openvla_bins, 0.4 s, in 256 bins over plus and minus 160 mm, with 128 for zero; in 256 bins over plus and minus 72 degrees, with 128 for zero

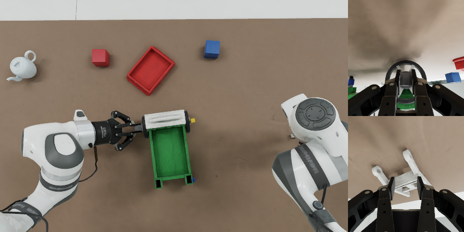R 427 66 767, 43 21 88, 33 -94 6, 42. L -129 43 831, 76 -8 65, -13 -99 4, 21. Camera 873, 0 -12 -99

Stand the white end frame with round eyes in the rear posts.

175 138 156 122 137 92 121 128 128 128 128 128 128 1
